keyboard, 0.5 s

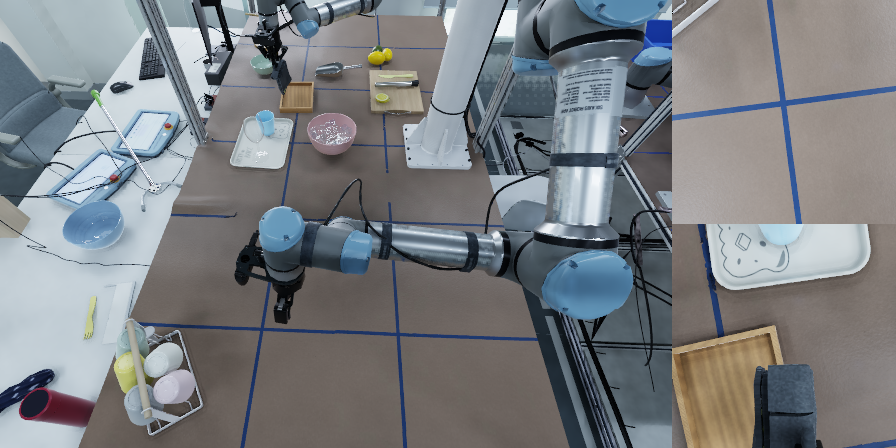R -267 835 1438, -1 100 -1, -97 -1 22, 9. L -110 780 326, -5 100 0, 16 1 99, 88. Camera 1009, 0 82 57, 100 0 0

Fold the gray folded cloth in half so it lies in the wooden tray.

R> d2 f3 q3 x9
